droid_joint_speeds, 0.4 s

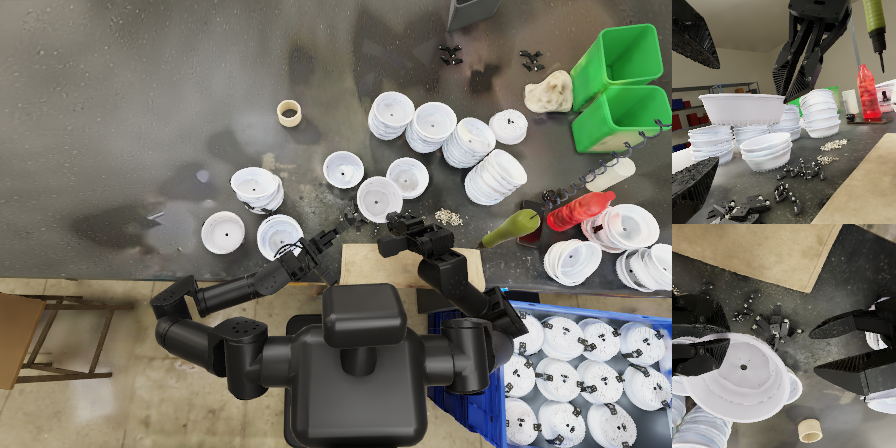R joints -9 -39 24 -149 59 38 91, 391 -136 179, 49 30 -82, 81 18 56, 6. L joints -31 59 -74 -129 -60 19 1, 405 -30 176, 60 -79 -9, 13 20 -97, 95. Camera 58 48 1215, 30 -1 -95, -2 -100 1

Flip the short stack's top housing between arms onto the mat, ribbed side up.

[0.00, 0.00, 0.00, 0.00, 0.00, 0.00, 0.00, 1.00, -0.16, -0.39, -0.03, 0.30, 0.00, -0.03, -0.14, 0.00]
